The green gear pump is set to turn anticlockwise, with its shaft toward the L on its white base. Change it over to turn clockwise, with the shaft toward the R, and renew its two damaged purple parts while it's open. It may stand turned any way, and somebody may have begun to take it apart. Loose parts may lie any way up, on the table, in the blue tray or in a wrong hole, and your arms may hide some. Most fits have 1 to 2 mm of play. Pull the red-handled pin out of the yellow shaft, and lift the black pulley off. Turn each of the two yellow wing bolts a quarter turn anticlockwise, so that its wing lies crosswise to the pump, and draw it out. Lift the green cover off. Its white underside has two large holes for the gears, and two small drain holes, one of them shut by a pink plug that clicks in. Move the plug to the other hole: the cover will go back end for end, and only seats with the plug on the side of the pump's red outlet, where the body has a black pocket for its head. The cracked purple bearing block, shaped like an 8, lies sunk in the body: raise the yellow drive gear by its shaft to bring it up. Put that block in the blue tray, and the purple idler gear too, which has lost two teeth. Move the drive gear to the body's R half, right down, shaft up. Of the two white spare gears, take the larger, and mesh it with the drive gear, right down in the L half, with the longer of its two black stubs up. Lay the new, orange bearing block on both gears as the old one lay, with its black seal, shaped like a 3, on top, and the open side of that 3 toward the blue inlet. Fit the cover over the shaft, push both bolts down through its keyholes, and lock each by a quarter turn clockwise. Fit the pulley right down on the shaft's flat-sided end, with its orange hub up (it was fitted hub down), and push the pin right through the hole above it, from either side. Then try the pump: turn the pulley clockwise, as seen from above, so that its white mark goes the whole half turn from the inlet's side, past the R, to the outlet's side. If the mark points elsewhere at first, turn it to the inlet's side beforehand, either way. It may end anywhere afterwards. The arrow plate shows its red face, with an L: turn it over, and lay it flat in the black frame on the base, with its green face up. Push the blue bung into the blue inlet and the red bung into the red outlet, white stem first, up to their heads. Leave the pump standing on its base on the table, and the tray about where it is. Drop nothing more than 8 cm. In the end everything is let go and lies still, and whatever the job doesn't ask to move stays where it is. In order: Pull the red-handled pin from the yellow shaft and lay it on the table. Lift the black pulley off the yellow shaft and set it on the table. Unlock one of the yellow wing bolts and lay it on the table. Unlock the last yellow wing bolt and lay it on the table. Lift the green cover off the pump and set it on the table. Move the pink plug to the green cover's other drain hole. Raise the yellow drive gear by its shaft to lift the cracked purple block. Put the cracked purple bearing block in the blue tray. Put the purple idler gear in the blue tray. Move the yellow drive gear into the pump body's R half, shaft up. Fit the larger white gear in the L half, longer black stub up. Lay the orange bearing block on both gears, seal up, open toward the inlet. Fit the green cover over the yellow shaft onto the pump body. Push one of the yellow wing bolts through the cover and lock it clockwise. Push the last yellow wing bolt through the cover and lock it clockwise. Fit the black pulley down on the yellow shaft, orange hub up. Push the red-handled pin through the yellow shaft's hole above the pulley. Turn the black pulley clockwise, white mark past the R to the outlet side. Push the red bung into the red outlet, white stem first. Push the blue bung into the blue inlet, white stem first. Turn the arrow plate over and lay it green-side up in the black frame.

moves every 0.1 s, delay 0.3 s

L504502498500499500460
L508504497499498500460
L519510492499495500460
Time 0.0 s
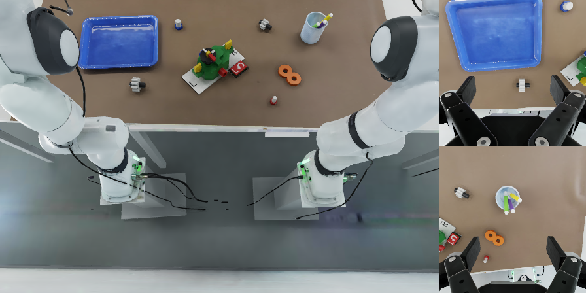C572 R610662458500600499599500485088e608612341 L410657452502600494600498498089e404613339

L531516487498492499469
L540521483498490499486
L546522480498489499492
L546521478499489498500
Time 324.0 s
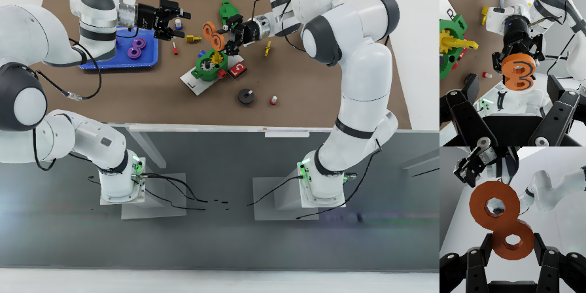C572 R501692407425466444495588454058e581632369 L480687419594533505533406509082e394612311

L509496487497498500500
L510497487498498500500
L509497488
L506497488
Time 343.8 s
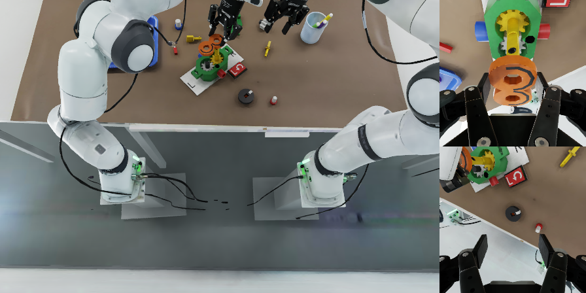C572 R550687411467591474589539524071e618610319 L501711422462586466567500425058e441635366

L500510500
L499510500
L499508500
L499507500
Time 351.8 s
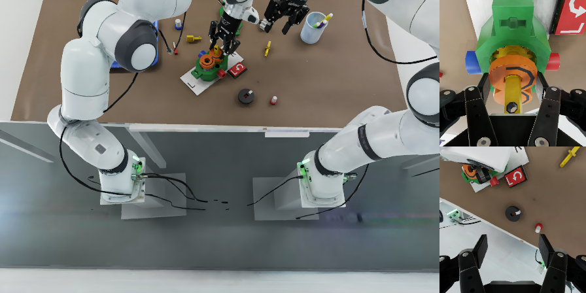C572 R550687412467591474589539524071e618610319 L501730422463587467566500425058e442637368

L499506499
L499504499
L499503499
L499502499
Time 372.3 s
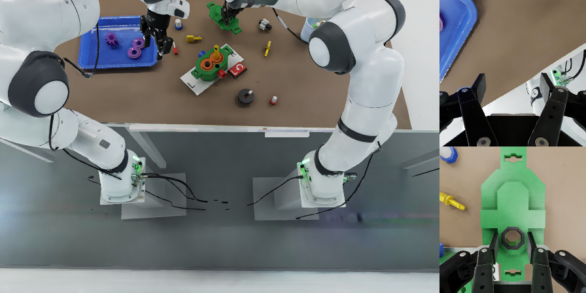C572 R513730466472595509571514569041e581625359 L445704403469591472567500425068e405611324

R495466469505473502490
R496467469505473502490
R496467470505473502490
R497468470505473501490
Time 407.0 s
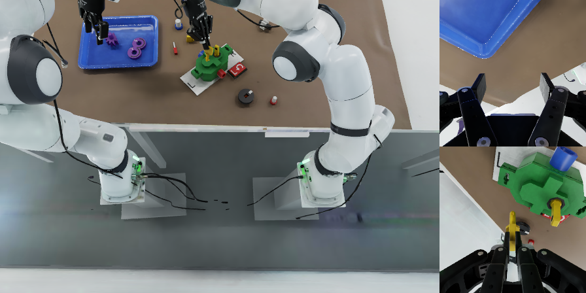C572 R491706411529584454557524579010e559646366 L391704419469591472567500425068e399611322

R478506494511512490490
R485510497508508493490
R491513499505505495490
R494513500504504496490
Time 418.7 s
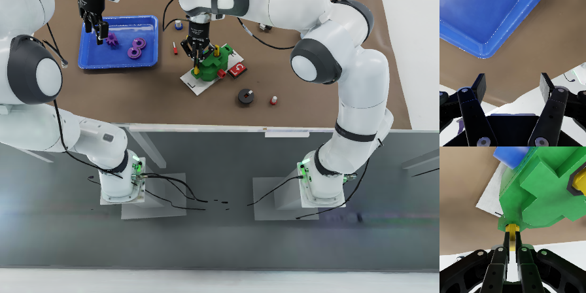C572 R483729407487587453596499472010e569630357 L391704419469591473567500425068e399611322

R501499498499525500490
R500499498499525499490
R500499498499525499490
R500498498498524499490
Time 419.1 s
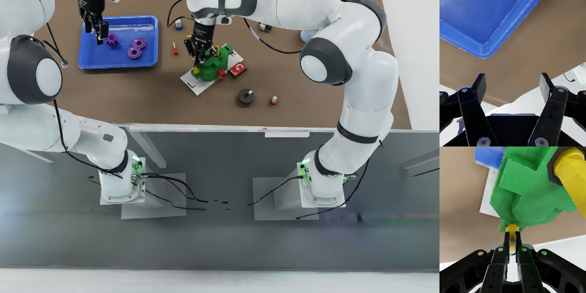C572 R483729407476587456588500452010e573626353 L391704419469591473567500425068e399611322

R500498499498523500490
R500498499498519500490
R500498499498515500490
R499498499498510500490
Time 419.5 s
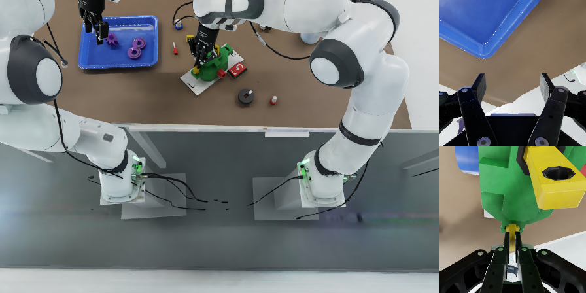C572 R483729407468587463575500434010e577622349 L391704419469591473567500425068e399611322

R499498499497507500490
R499498499497505500490
R499498499497504500490
R499498499497504499490
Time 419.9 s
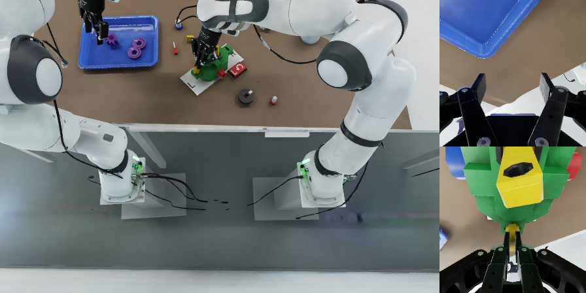C572 R483729406464587467569501428010e579620347 L391704419469591473567500425068e399611322

R499498499497504499490
R499498499497504499490
R499498499497504500490
R499498499497503500490
R499498499497503500490
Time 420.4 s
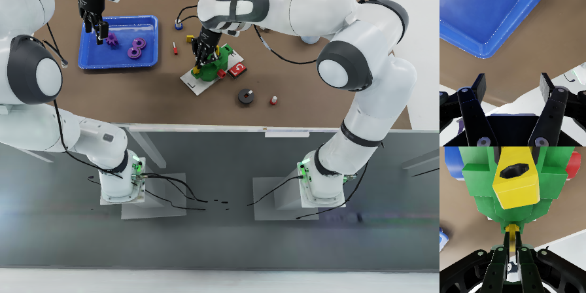C572 R483729406464587467569501427010e579620347 L391704419469591473567500425068e399611322

R498498499498502500490
R498498499498502500490
R498498499498502500490
R498498499498502500490
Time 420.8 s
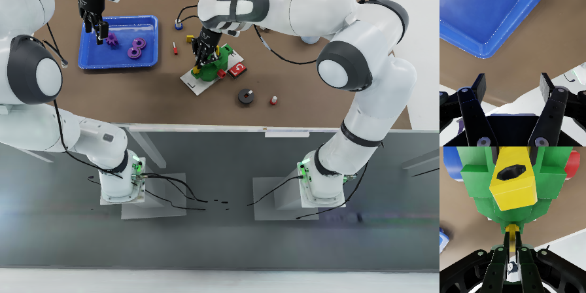C572 R483729406464587467568500426010e579620347 L391704419469591473567500425068e399611322

R498498499498502500490
R498498499
R498498499
R498498499
R498498499
R498498499
R498498499499500500514
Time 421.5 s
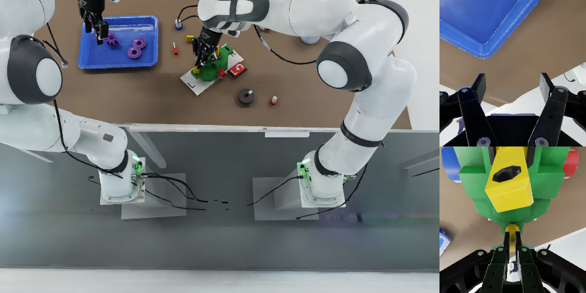C572 R484729406463587467566500425010e579620347 L391704419469591473567500425068e399611322

R498498499499500500513
R498498499499500500513
R497498501500500500506
R496498503
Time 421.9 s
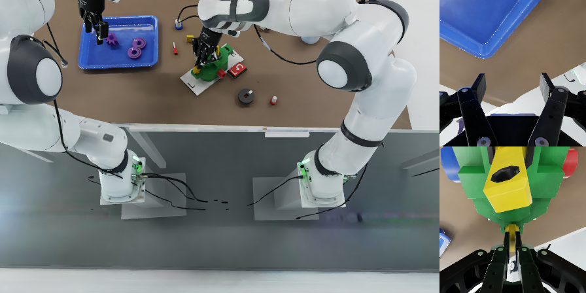C572 R484729406463587466566499425017e579620347 L391704419469591473567500425068e399611322

R496498503
R496498503
R496498503
R497498503
R497498504
R497498504
R497499503
R498499503
R498499503
R498499503
R498499503
R498499503
R498500503
R498500502
R499501502
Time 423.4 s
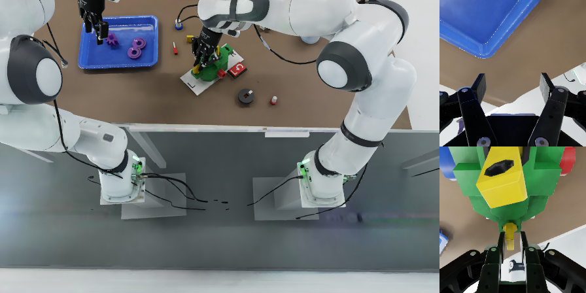C572 R483728406464586465566498425024e579620347 L391704419469591473567500425068e399611322

R499501502
R499501502
R499502502
R499502501
R500502501
R500502501
R500502501
R500502501
R501498503 L502501501499498499468
R503494504 L504502502499497498468
R507484508 L509504504499492495470
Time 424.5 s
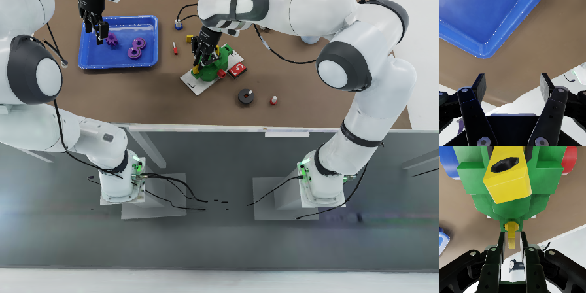C572 R483728406463586466566499425024e579620347 L391704419469591473567500425068e399611322

R511475511 L513507507498488493487
R524469509 L516508510498483491500
R535467507 L516509513497481490500
R539472505 L513508513497482491500
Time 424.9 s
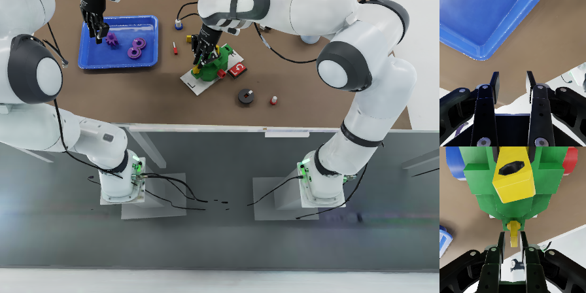C572 R483725408462586467566499425024e580619346 L393705419473592471569498428036e399611324

R546479499501498497500 L512507513496483492500
R552487493502498497500 L513506512496483493500
R557492488502498496500 L514506511496482492500
R548495487501498497500 L510503510496486494500
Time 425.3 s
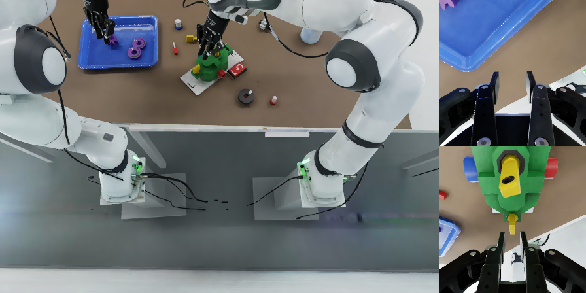C572 R491716411462586467565500424024e585617344 L398708421487593466579489440036e400611329

R549494486501498498500 L510503509496486494500
R551494486502497498500 L511503510496485494500
R556494487502497498500 L513504511496483494500
R548495488502496498500 L509503509496486495500
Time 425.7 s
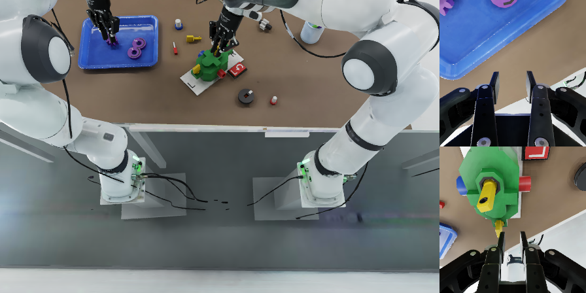C572 R501713410463587468564499424024e591614340 L402711423497593462585482450036e401612334

R549493487502496499500 L509504509496485495500
R551493487503496499500 L510504510495484494500
R555493487503496498500 L512505511495483494500
R547494488502496499500 L509503510495486495500
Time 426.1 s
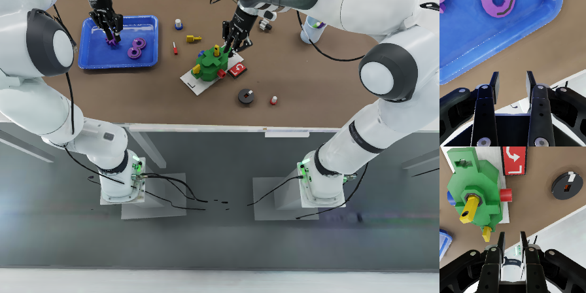C572 R514711408465588468564498423024e599611334 L407713425508591460590476463036e401613338

R548493487502497499500 L509504510495486495500
R550493488502496498500 L511504510494485495500
R555493487503496498500 L512504511494483494500
R545495489503496499500 L508503510495486496500
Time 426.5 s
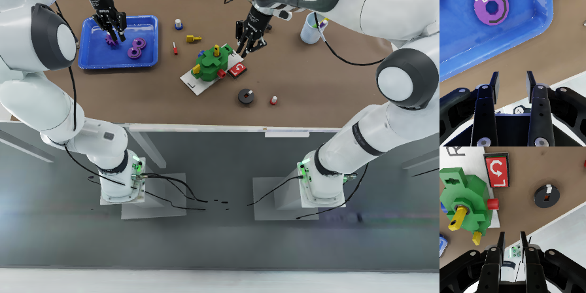C572 R526708406465589469564498423024e606610329 L411714427519589458592470477036e402614342

R546494488503497499500 L510504511494484495500
R549494487503497499500 L514506513493480494500
R541495488502497499500 L512504511494483495500
R535496490502497499500 L513506512492481494500
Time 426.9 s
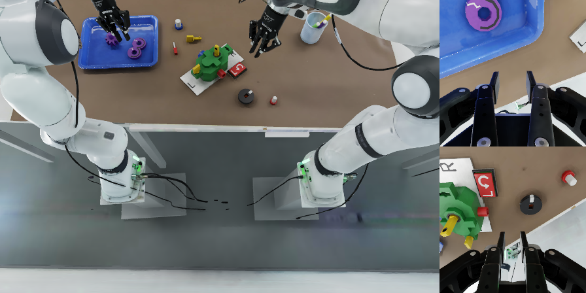C572 R538706405467589470564498423024e612609323 L414716428529586457593464491036e402615346

R529497491502496499500 L515507514491479494500
R522500492502496499500 L518508516490476493500
R517501493502496499500 L519510517489474493500
R514502494502496499500 L519511518488474493500
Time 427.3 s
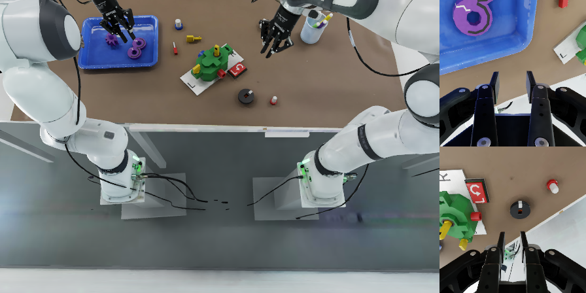C572 R546704403467590471564498423024e617610319 L419718430539582458591460507036e402616349

R512502495502496499500 L518511518488474494500
R512502495502497499500 L518512518488474494500
R512502496502497499500 L518512518488473494500
R512502496502497499500 L518513517488473494500
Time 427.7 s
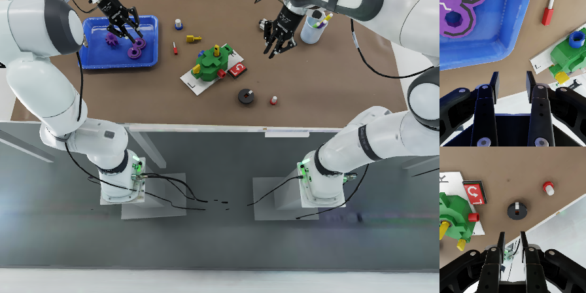C572 R547704402467590471564499423024e618610317 L427721434557572461582456537036e402618354

R512501496502497499500 L518513516488473495500
R512501496502497499500 L518513515487473495500
R512501496502497499500 L518513515487473495500
R512501496502497499500 L518513514487474495500
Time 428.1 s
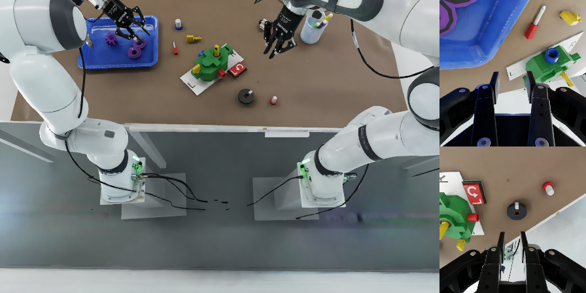C572 R547704402467590471564498423024e618610317 L433724438568565467569457558036e402619357

R512501496502497499500 L519513514487474495500
R510501496501497499500 L520513514486474495500
R506500496 L521513514486474495500
R502500497 L521513514486475495500
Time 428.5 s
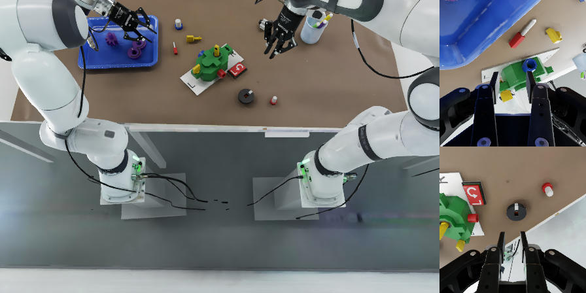C572 R549704402468590471565499424024e618610317 L440728442580556479547464581036e402620359

L521514514485475495500
L521514514485475495500
L521514514485475495500
L521514514485475495500
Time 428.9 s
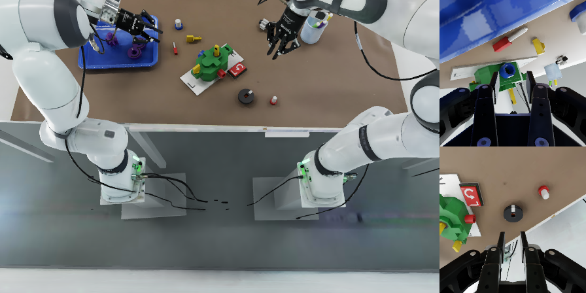C572 R550704401469590471566499425024e619610316 L445731445586550490526473593036e403620360

L521514514485475495500
L514510510489482497500
L513509508492487498500
L511508508494490499500
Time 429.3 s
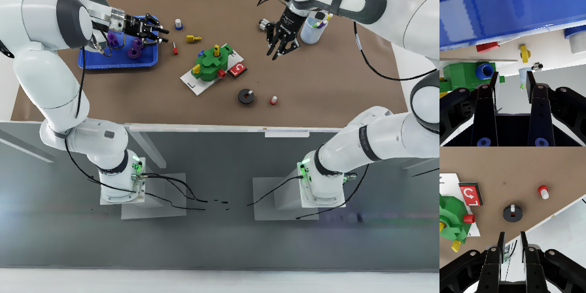C572 R550704401469591471566499425024e619610316 L452734449590544505501486599036e404621361

L511508509495491499500
L511508508496492500500
L510508507496493500500
L509507507497494500500
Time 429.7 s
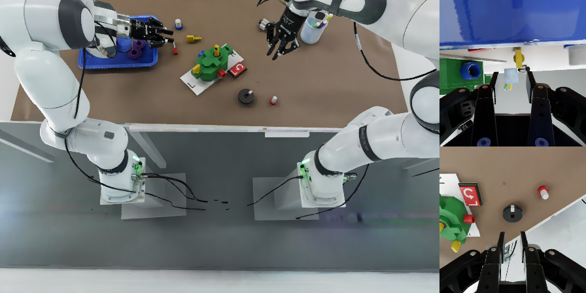C572 R550704401469591471566499425024e619610315 L456737451590541513488495599036e405621361

L509507506498495500500
L509507506499496501500
L508507506499497501500
L506505505
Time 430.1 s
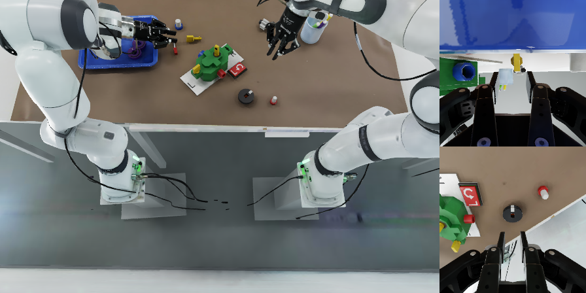C572 R550704401469591471566499425024e619610315 L459738451590541516484498599036e407621362

L503504506
L501503506
L501503507
L501503507
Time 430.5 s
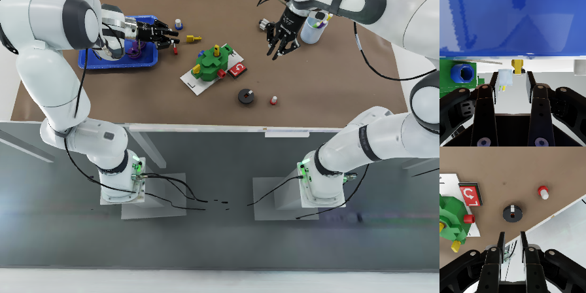C572 R550704401469591471567499425024e619610315 L461739451590541516484498599036e407622362

L501503507
L501503507
L501503507
L501502505
L501501504
L500500503
L499500503
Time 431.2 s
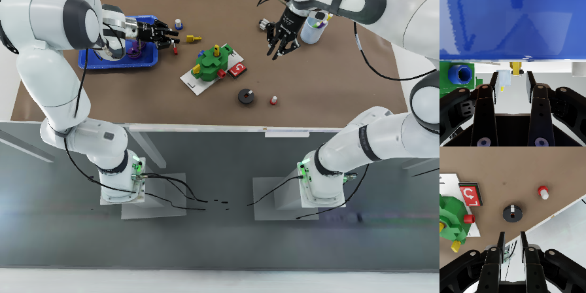C572 R550704401469591471567499425024e619610315 L461740452589542517482498598036e407622362

L499500503
L499500503
L499500503
L499500503
L499500503
L499500502
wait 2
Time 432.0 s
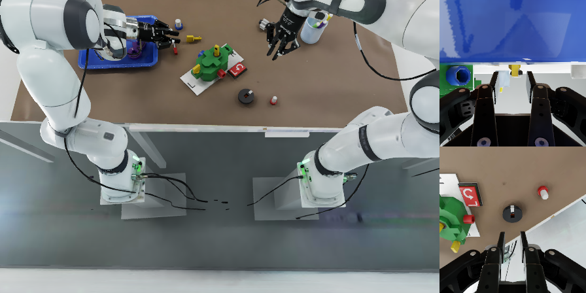C572 R550704401469591471567498425024e619610316 L461740453589542517482498598036e408622362

hold
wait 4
L506501500
L510503501
L516506503
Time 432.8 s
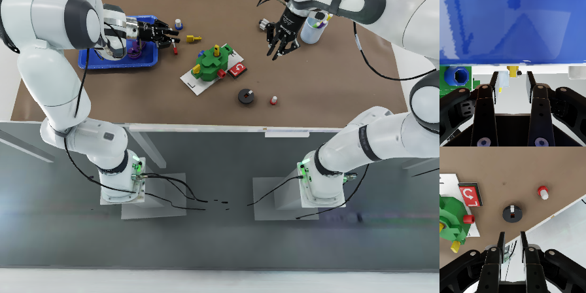C572 R550704401469591471567498425024e619610316 L461740453589542518481498598036e408622363

L518508504
L518509505
L514508504
L512507504
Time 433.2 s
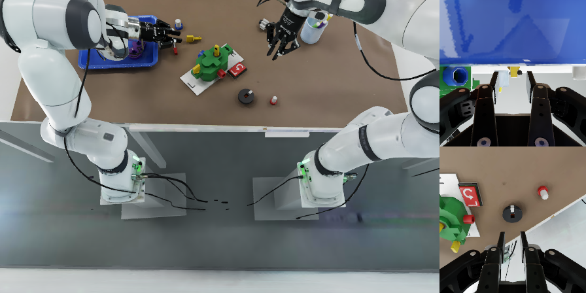C572 R550704401469591471567498425024e619610316 L464741453589542518481499598036e409623363

L510506504
L509506503
L508505503
L508505502
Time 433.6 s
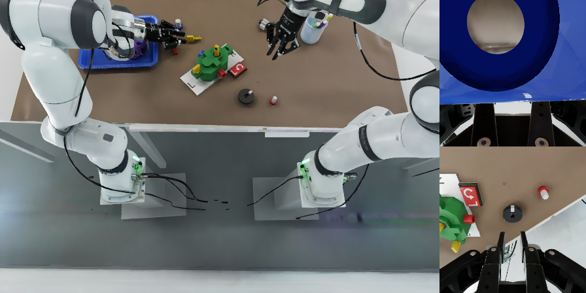C572 R550704401469591471567499425024e619610316 L468743454589542517481500598036e411624365

L509505503
L507504502
L505503502
L503502501
